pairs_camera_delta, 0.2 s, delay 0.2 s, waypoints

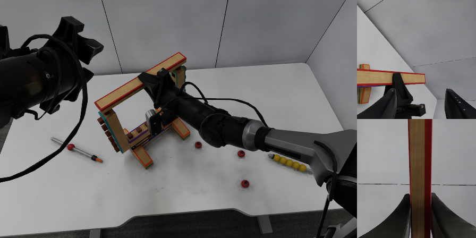R -84 -95 562, -77 -53 36, -2 -54 -84, 16. L -148 -98 374, 23 -43 87, 48 -73 -49, 46. Camera 704, -1 -54 -84

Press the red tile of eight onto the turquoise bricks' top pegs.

R: position x=-1 y=+4 z=+5 rotation rx=+0.0 ry=+0.0 rz=-0.1 grip=-16 | L: position x=+0 y=+0 z=+1 rotation rx=-0.3 ry=+0.2 rz=+0.3 grip=+1
